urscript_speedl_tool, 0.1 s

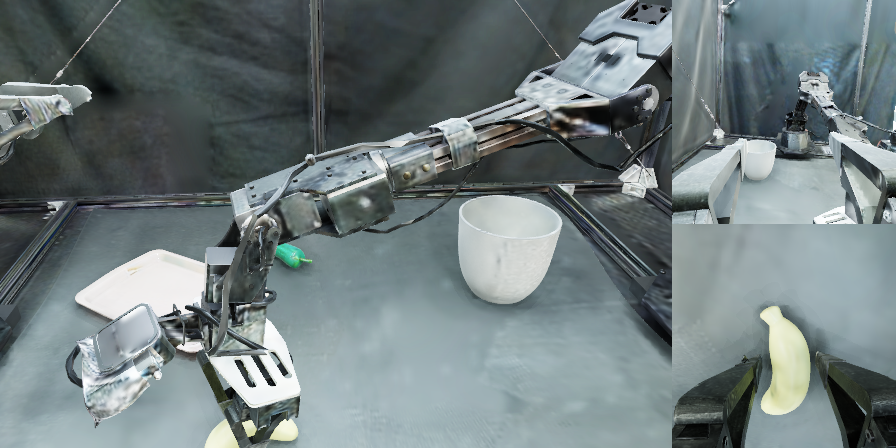R -88 414 373, -14 99 -7, -48 -1 88, 42. L -238 134 490, 94 -30 17, 14 -12 -98, 68. Camera 431, 0 47 88, 100 0 0

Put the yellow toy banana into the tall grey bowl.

speedl(in_tool([-0.007, 0.003, 0.006, 0.00, 0.00, 0.00]), a=5) # right
rq_move(100) # right
speedl(in_tool([0.000, 0.000, 0.000, 0.00, 0.00, 0.00]), a=5) # left
rq_move(0) # left
